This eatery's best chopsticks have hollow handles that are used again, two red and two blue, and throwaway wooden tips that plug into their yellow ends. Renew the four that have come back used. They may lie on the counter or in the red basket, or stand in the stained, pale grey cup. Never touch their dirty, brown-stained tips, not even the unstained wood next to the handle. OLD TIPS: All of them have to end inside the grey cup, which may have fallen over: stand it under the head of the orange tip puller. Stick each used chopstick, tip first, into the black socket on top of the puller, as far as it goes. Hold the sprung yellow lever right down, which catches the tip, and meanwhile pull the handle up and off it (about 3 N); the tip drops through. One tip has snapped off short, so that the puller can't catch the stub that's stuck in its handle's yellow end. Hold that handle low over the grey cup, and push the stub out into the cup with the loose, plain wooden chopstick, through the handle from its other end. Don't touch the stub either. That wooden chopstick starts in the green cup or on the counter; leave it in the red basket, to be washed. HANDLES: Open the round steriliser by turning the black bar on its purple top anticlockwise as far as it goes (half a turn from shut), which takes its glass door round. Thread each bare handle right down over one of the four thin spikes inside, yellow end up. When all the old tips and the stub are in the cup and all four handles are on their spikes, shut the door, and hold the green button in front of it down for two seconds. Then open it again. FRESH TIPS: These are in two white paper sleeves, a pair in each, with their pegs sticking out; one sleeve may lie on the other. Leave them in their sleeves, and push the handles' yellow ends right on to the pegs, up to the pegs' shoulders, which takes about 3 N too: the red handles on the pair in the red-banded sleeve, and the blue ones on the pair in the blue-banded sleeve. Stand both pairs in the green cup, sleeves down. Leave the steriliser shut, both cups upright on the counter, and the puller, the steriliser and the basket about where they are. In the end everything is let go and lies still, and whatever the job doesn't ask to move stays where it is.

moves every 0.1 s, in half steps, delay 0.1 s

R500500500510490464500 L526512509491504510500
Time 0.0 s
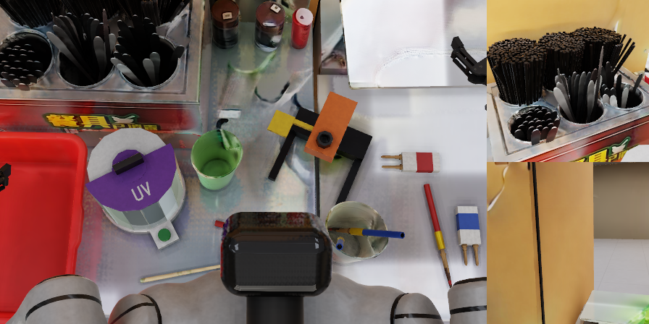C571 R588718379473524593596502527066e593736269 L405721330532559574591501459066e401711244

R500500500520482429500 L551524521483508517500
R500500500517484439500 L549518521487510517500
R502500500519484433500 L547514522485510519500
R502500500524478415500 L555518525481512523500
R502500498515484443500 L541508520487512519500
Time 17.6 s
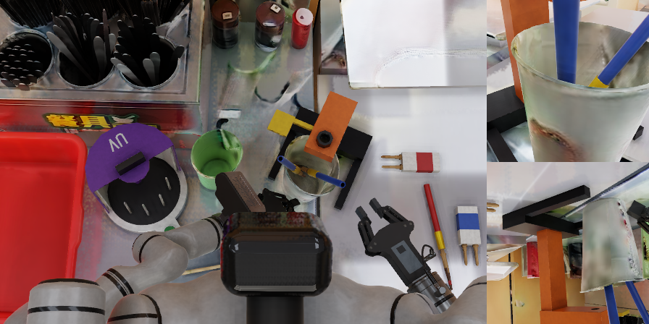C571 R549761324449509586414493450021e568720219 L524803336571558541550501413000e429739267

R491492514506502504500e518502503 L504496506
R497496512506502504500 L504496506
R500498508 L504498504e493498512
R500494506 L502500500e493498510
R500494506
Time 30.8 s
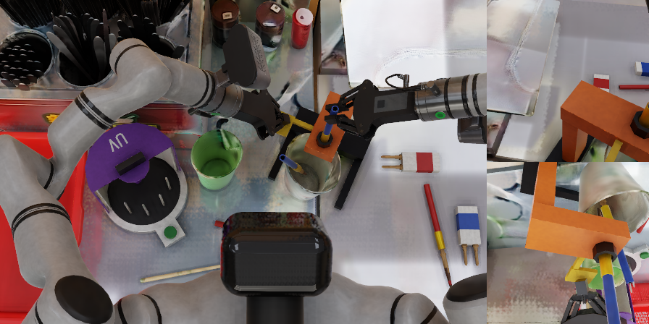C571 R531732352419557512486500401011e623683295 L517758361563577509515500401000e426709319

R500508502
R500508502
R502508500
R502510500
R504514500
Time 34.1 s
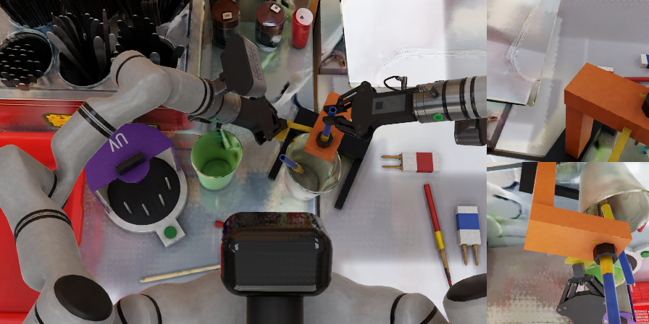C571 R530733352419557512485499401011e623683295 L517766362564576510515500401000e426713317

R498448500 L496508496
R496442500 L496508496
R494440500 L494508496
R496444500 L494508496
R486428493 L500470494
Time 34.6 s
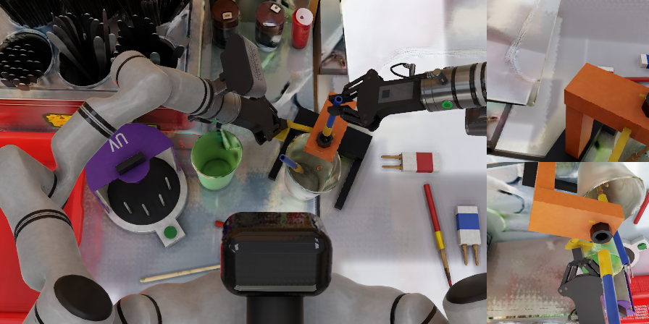C571 R531722352420558512484499401011e623676295 L517766362564576510515500401000e426713317

R475414487e496468504 L504434492
R479440489e496484504 L502416494504500494500
R490480495 L492424496509494490500
R498498498 L484434497507490488500
R496496498 L467452488511488483500
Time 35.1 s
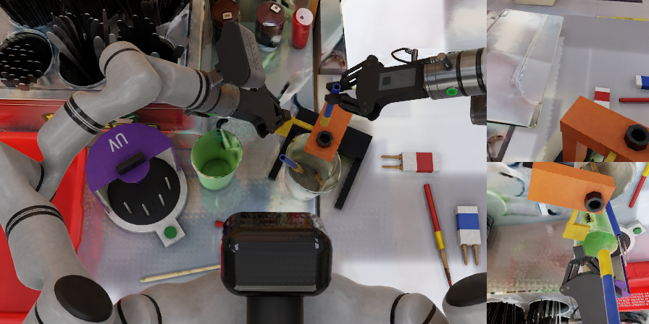C571 R528711351420558513484500401011e622672295 L517750360567573513517502402000e422710316

R496496496 L451468477515482475500
R473510485500502500490 L445490473511482475500
R449524471 L451500475509484476500
R450528467 L461502478507486478500e479552393
R451530473500502502490 L467502472507488478528e494550388
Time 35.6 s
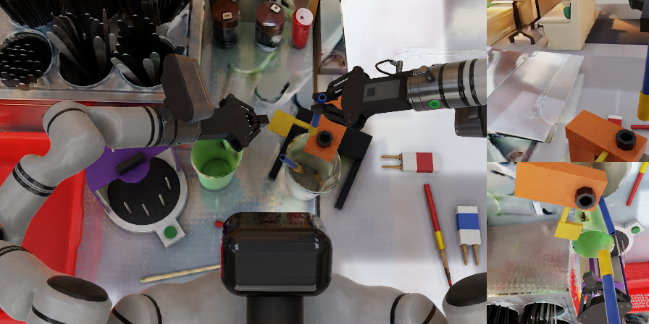C571 R521715347420559514483500401011e622672295 L506744354578554531531509405000e409720292

R447536471 L469500470509488476528
R449532471500502502490 L471502470505488476522
R447526471 L473500471505488476506
R444528469e489510525 L474498467507488474500
R446524469502500502490e487510527 L478500469505488476500
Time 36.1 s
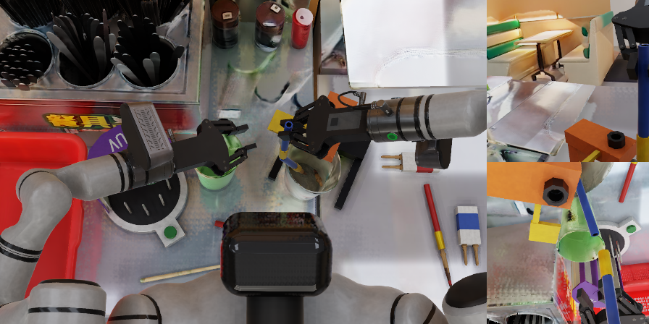C571 R511724341421559516480499402011e621673297 L500744346584537540539511409027e411729266

R467508482 L476500463505486472500
R486496493 L477498451510486466500
R494494498 L479500443508486462500
R494496498 L481496445508486460500
R494496498 L494490454508488460500
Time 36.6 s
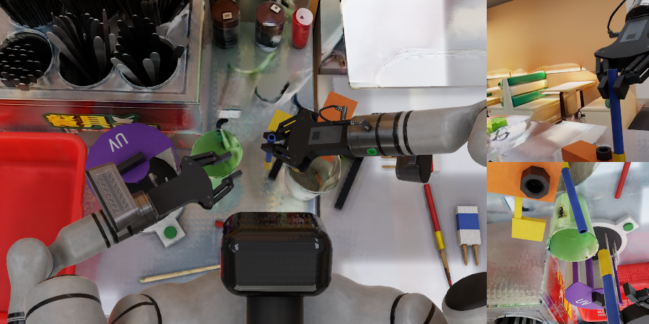C571 R506727338420558516480500402011e620674300 L494745335585510551550509414028e426732241

R496496496 L504486462508488460500
R496496498 L517484487507492472500
R496496498 L522488507503496484500e502502502
R496494496 L521488511504498492500e484500507
R496494496 L514498509500500496500
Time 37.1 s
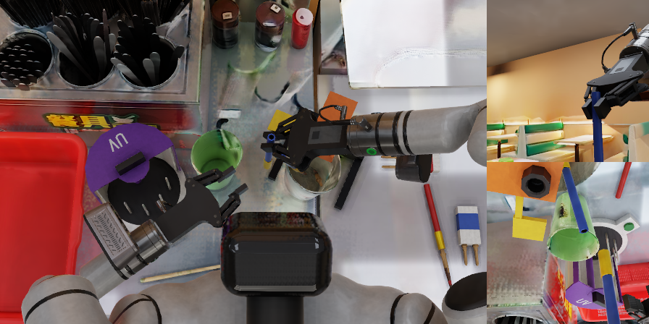C571 R506727338420558516480500402011e620674300 L497742330581487557558501418028e438733236

R496496496 L512498509500500496500
R496496496 L512496509
R496496496 L512494507502500496500e486500505
R496496498 L512494505e480498507
R496496498 L508498504500500496500
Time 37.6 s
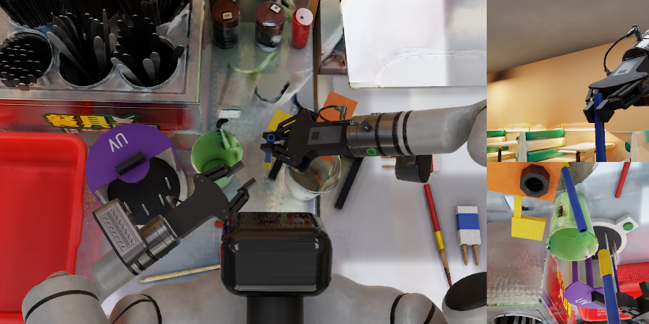C571 R506727338420558516480500402011e620674300 L500742332581484557558500418028e437733237

R496496498 L506498504
R496496496 L506496502
R496496496 L502496500e488498501
R496496496 Le488498501
R496496498
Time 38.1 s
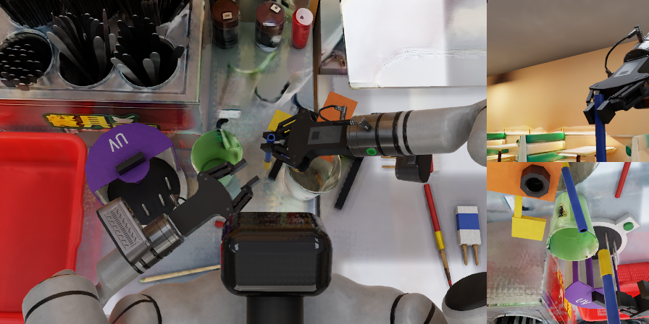C571 R506727338420558516480500402011e620674300 L501741333580483557558500419028e435733238

R496496498
R496496498
R498496498
R498498498
R498498498
R498498498
R498498498
R498498498
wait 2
L515500513
L525500521502498500500
L529498520
L517498511e485502511
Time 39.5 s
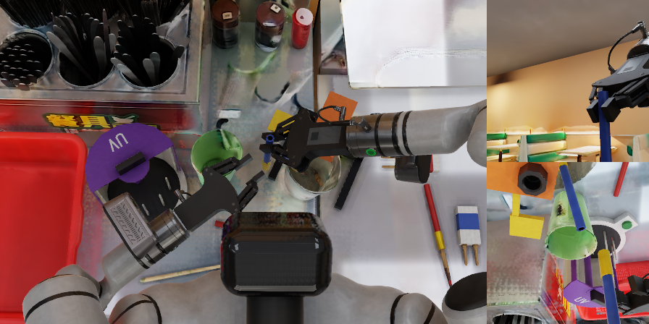C571 R506726338420558516480500402011e620674300 L505741336580483558559500419028e435734240

L514498509e477500513
L511500511
L513498511
L512496507
L512498507
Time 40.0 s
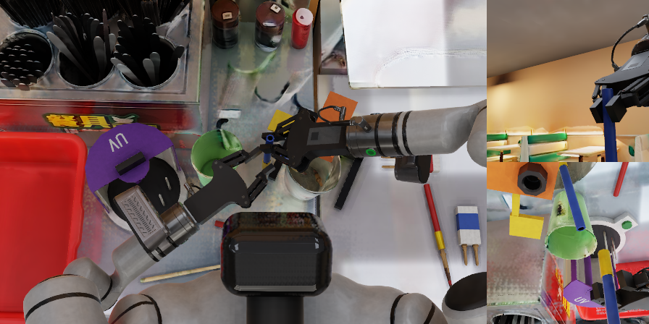C571 R506726338420558516480500402011e620674300 L508741338580483558559501419028e433735242

L512498507e483500511
L512498507e479500513
L508500506
L504498502
L502498500
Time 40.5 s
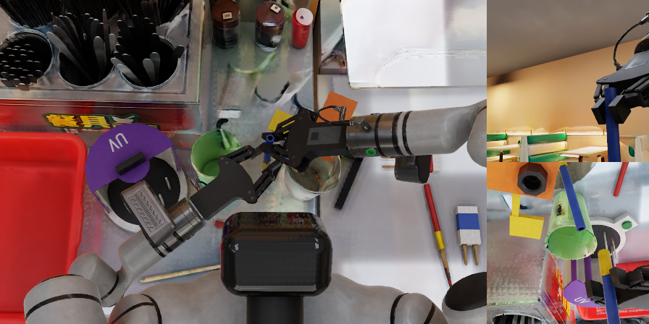C571 R506726338420558516480500402011e620674300 L510741339580483558559500419028e432735244

L502500500500500500472
L502500500500500500472
L502500498500500500483
L500500500500500500489
L500500500500500500489
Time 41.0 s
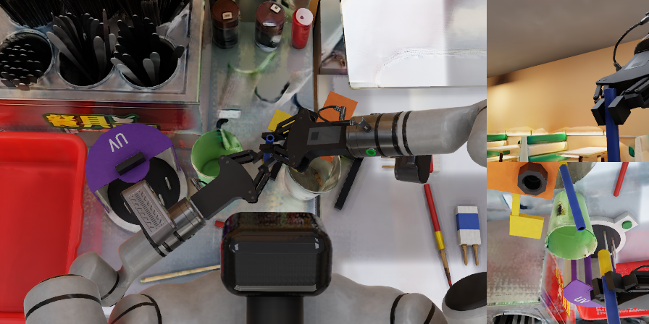C571 R506726338420558516480500402011e620674300 L510741339580482558559501419011e432735244

L502500500500500500489
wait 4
R500500500500500500515
R500500500500500500515
R500500500500500500513
hold
hold
hold
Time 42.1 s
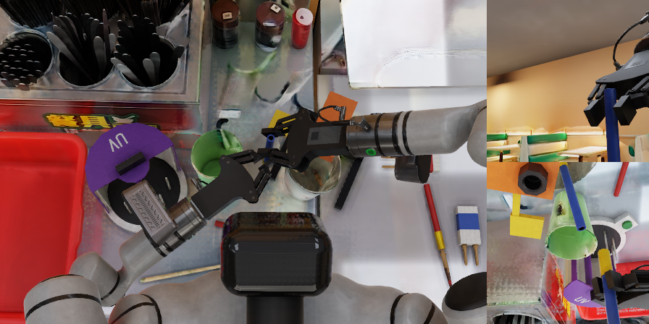C571 R506726338420558516480500402025e620674299 L510741339580483558559501419011e432735244

hold
R528496493
R557492489
R563500489
R563500489 Le484498505
R569494488 Le482496507
R561496489 L498504500
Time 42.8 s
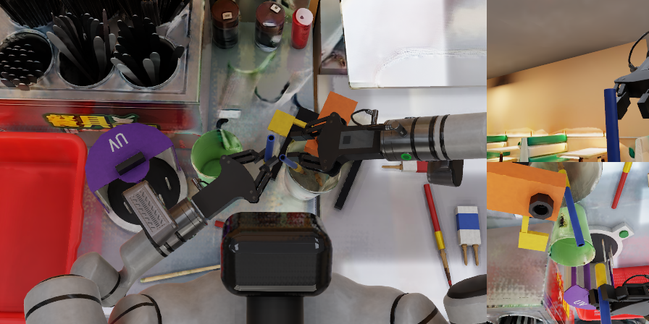C571 R520723335420557516481502402025e625675288 L510740339580482558559500419011e431735244

R532502494e507514472
R510504497e502514494
L470512498492490502490
L442520499484478501490
L428524496478472499490
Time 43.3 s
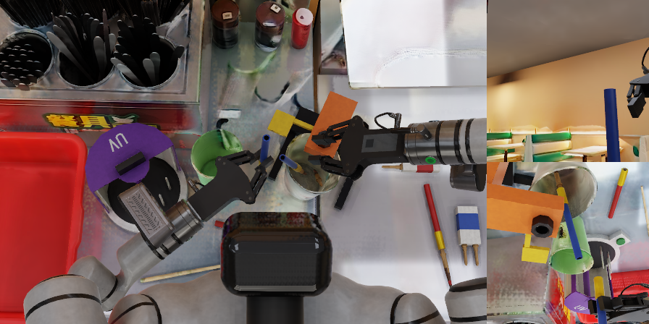C571 R524724334420558516480500402025e627677282 L505742339576485564564497423011e430733241

L430520492478470499490
L458514494456488466490
L484510497433504432490
L496506500428510422490
L500502500428510422490
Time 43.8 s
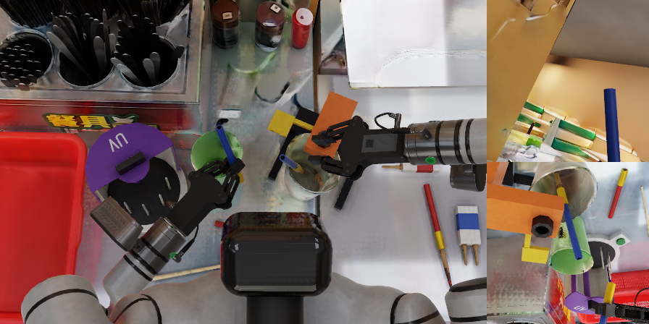C571 R524724334420558516480500402025e627677282 L496744338567490574560448439011e428727232

L498502500428510422490
L498502500428510422490
L498504500428510422490
L500502500428510422490
L498502500428510422490e473494517
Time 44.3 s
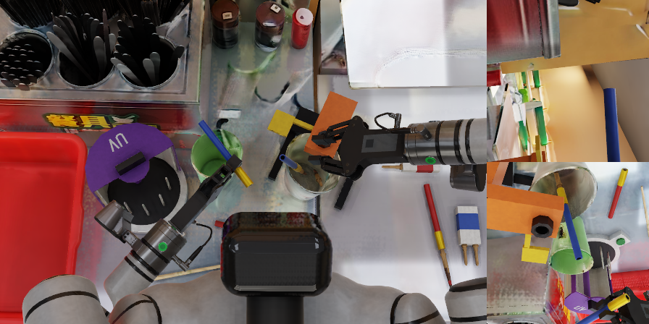C571 R524724334420558516480500402025e627677282 L496744338566491574495400492012e419725237

L498502500428510420490e475494519
L500504500430510422490
L500502500428510422490
L498502500428510420490
L498502500428510420490
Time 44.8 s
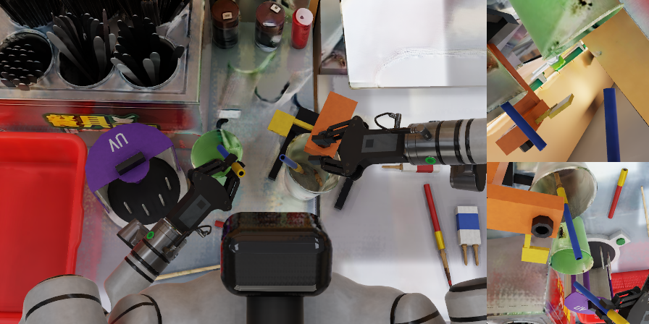C571 R524724334420558516480500402025e627677282 L496744338566491574434446552012e412722241

L470508496452492453490
L444510493475474487490
L431518488478466497490
L429518488478464497490
L427516488480464497490e557462413
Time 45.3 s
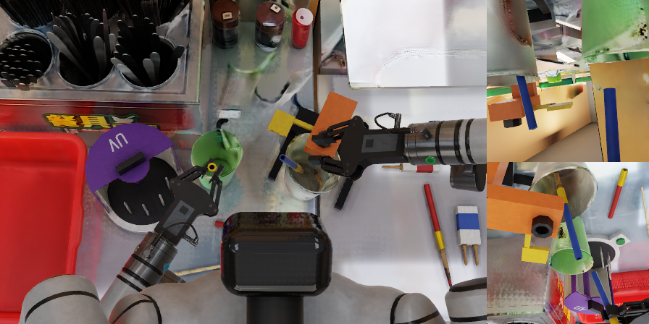C571 R524724334420558516480500402025e627677282 L484746336549500587414489549012e415716231

L427516488480464495490
L426518490480464495490
L424520492482462495490
L439530511484466495490
L459536526488474497490
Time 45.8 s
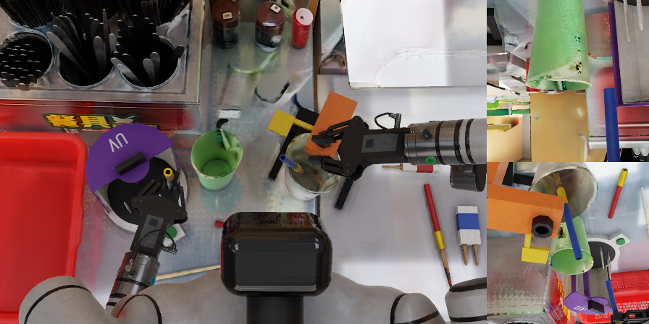C571 R524724334420558516480500402025e627677282 L468750335524512596403497524012e427709217

L470532529492480498490
L479524519494486498490
L491518518496492498490
L497518520
L499516520
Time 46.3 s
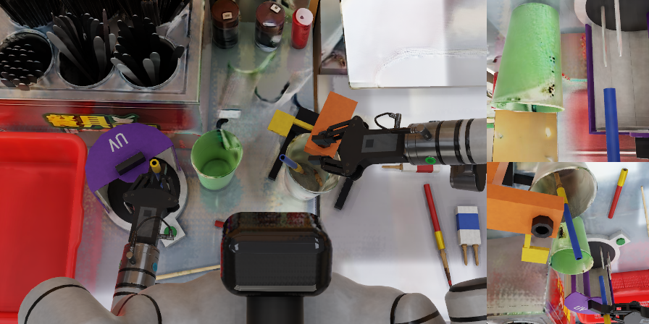C571 R524724334420558516480500402025e627677282 L463757340511517598401500511012e438714216

L501512516500498500490
L501510512e516514507
L499510510
L499508510
L501508510
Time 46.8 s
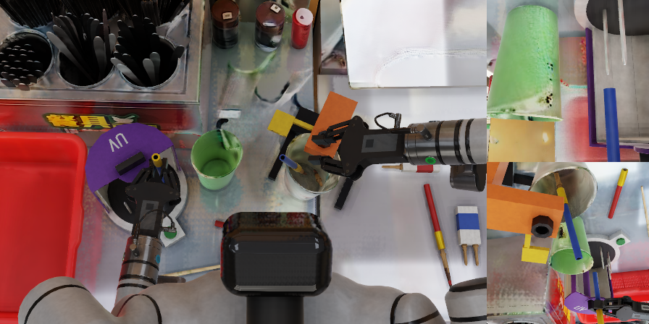C571 R524724334420558516480500402025e627677282 L463759344510517598401500510012e441717218

L500508508500498500490
L500506506
L500502504
hold
hold
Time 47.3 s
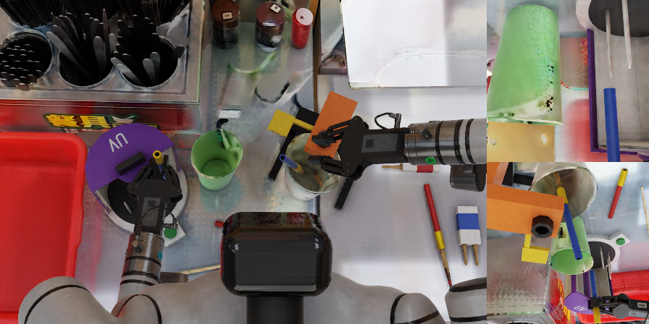C571 R524724334420558516480500402025e627677282 L463760345509517598400501509012e442719219

hold
L496506504
L496508506498500502490
L498506506
L498506502
L498508500
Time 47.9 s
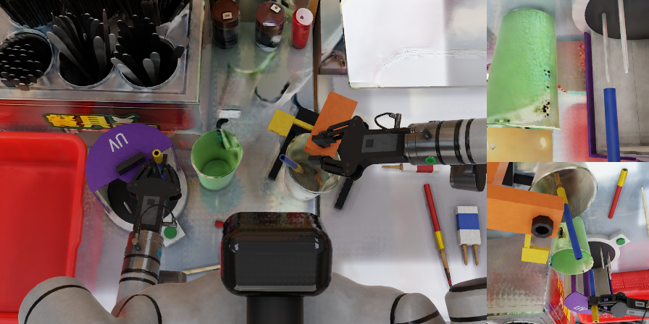C571 R524724334420558516480500402025e627677282 L463762346509518598400500509012e442720220

L500508500
L500506502
L498506502
L498506502
L498508500
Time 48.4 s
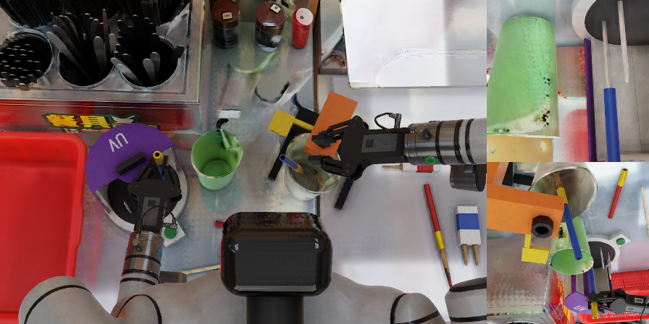C571 R524724334420558516480500402025e627677282 L463764346509518598400500509012e442721220

L500510500
L500506500
L500508500
L500514500
L500500500
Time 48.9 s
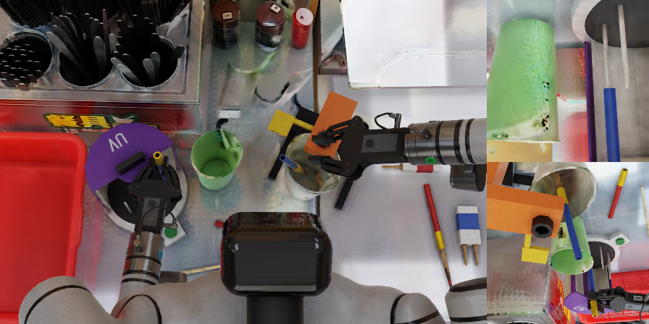C571 R524724334420558516480500402025e627677282 L463765346509517598400500509012e441721221

L500500500500500500490
hold
hold
hold
L500522498
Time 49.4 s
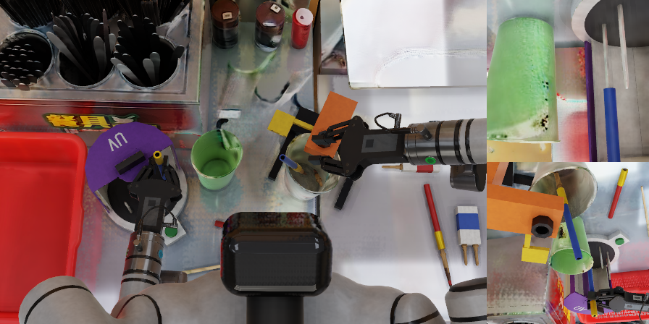C571 R524724334420558516480500402025e627677282 L463765346509517598400499509012e441722222

L500544498
L500560496
L502572492488502499490
L503582486482502499490
L503582482480502499490
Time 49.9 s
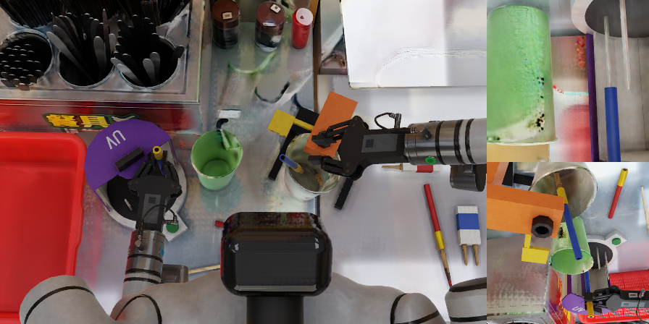C571 R524724334420558516480500402025e627677282 L462764349508508599400498508012e440725226

L500500500500500500490
L500500500500500500490
L500500496
hold
hold
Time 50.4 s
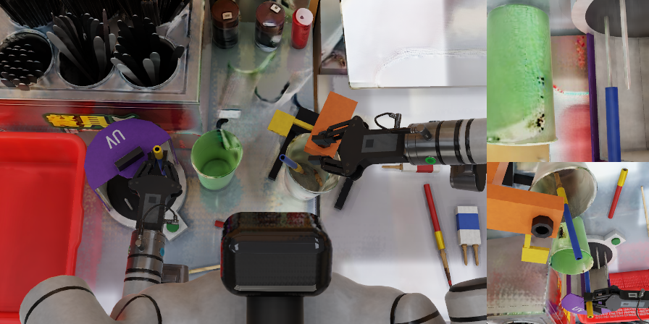C571 R524724334420558516480500402025e627677282 L462764349508508599400498508012e441726225

hold
hold
L502502498500496504490
L504502498500490506490
L504502500500486506490
L504502502502486506490
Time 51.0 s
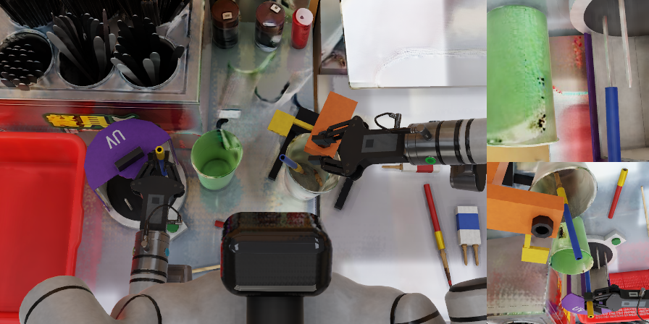C571 R524724334420558516480500402025e627677282 L463764348503509600400494503012e446726225

L504502500502488506490e536506504
L504500500502488506490e532504506
L502504502500492502490
L500508502
L498508502
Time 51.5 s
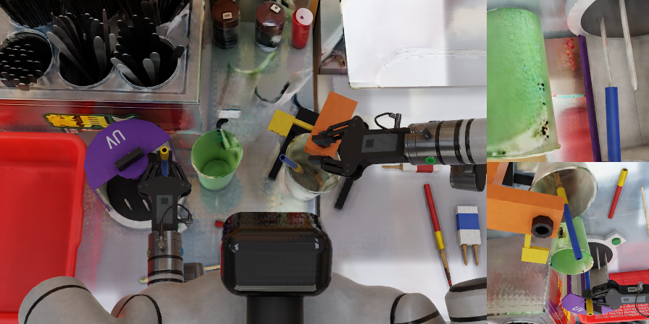C571 R524724334420558516480500402025e627677282 L464765348495508600401490496012e453726225

L498510500e482508509
L498510500e477510511
L498510502
L500506502
L500506500
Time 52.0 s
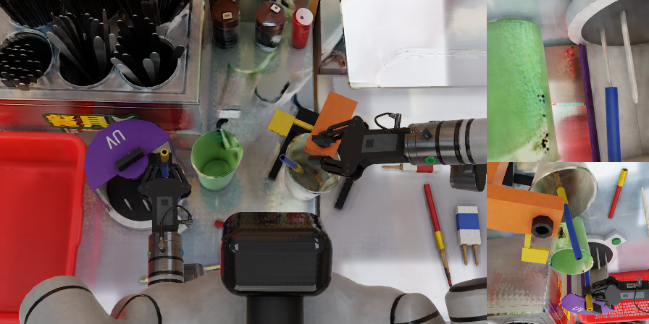C571 R524724334420558516480500402025e627677282 L464767348495508600401490496012e450728227

L498508500500500498490
L498512502e481510513
L498508502e479510513
L498508500500500496490
L498508500
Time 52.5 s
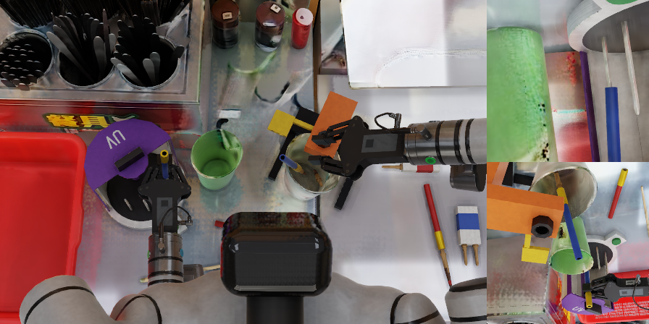C571 R524724334420558516480500402025e627677282 L464769349495509600400491496012e448729229

L498510500
L498508500
L498512502500500498490e483508513
L498516502498498496490e481510515
L500500500500500500490
